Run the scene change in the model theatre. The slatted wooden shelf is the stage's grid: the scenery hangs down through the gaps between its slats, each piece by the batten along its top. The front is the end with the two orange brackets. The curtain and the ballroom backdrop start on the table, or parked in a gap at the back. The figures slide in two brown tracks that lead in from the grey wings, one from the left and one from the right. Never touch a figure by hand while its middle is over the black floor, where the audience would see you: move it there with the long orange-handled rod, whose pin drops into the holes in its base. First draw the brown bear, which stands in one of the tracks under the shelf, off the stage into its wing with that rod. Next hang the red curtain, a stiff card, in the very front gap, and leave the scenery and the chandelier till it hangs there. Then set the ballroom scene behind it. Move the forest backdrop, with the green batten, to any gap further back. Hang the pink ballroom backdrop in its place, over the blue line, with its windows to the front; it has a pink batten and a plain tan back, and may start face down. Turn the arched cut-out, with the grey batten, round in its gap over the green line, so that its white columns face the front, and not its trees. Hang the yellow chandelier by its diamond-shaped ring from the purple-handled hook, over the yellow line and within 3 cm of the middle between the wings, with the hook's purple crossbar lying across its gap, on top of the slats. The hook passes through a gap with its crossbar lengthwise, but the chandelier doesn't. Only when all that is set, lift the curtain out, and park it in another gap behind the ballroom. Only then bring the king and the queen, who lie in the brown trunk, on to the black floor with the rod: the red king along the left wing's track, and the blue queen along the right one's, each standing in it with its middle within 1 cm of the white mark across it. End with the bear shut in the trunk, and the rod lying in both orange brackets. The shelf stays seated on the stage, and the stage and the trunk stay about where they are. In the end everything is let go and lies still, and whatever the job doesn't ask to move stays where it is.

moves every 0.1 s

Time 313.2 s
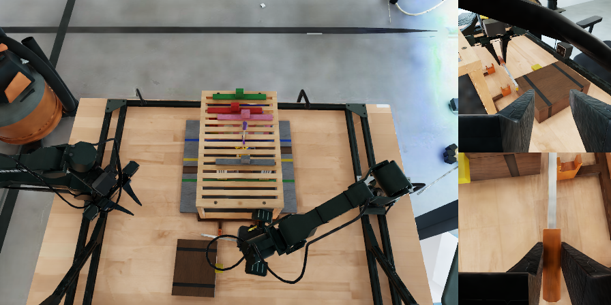C566 R515752286455589510518498598014 L440709301576534444441498419028

R504502510500496494490
R504502510500497494490
R502500507500498497490
R502501506500497497490
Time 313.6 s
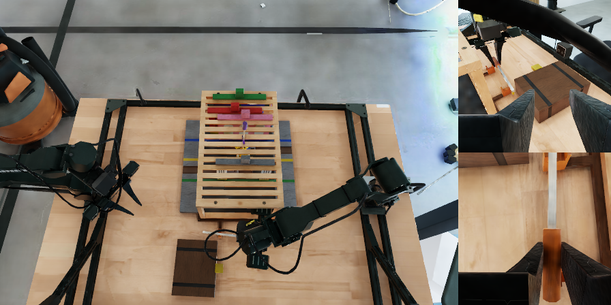C566 R516752290460591508514497599014 L440709301576534444441498419028

R502501506499496496490
R502502507499496496490
R502502507500497497490
R502502506500497497490
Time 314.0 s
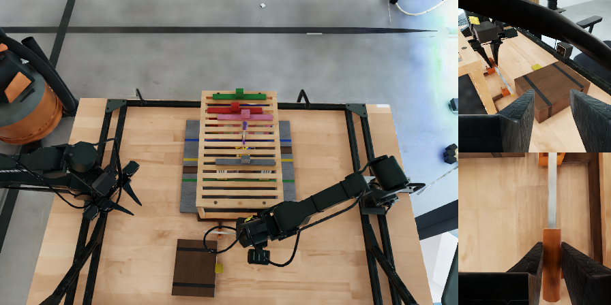C566 R517753292464593505509498600014 L440709301576534444441498419028

R502502505500497497490
R501501505500497497490
R501501504500497498490
R500502502
